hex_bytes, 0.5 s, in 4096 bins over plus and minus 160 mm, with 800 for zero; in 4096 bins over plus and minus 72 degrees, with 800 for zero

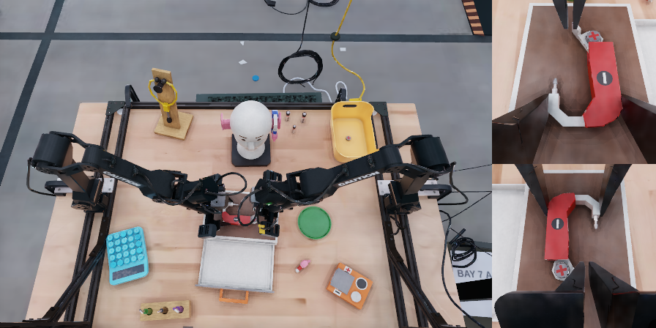R 18 952 280, -55 83 5, 9 0 100, 5. L -66 973 274, 64 77 -6, -8 -1 -100, 64. Camera 1031, -1 91 40, 100 1 0

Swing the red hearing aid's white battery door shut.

6E581888F80885D7F3FFF800800800800800800B38
